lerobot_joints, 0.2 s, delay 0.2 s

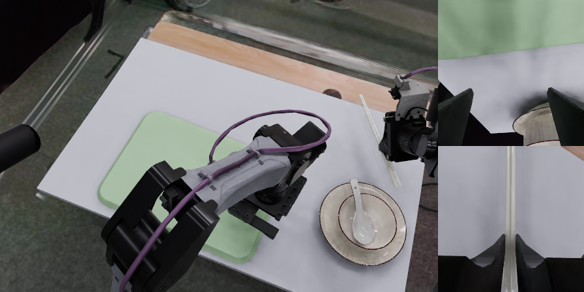R joints 7 131 105 -25 -16 -18, 554 -125 85, 57 35 -75, 51 -86 -1, 11. L joints -26 112 81 -60 -1 -105, 315 44 75, -1 1 -100, 98 -19 -1, 87. Camera 37 64 837, 44 18 -88, 37 -93 0
{"right_j1.pos": 7.2, "right_j2.pos": 130.6, "right_j3.pos": 104.6, "right_j4.pos": -25.1, "right_j5.pos": -15.8, "right_j6.pos": -18.0, "right_grip.pos": 13, "left_j1.pos": -25.6, "left_j2.pos": 111.8, "left_j3.pos": 81.1, "left_j4.pos": -60.3, "left_j5.pos": -0.7, "left_j6.pos": -104.7, "left_grip.pos": 100}

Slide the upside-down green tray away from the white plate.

{"right_j1.pos": 7.1, "right_j2.pos": 129.9, "right_j3.pos": 104.5, "right_j4.pos": -24.8, "right_j5.pos": -15.9, "right_j6.pos": -17.9, "right_grip.pos": 0, "left_j1.pos": -26.3, "left_j2.pos": 113.2, "left_j3.pos": 79.9, "left_j4.pos": -60.5, "left_j5.pos": -0.2, "left_j6.pos": -105.4, "left_grip.pos": 100}
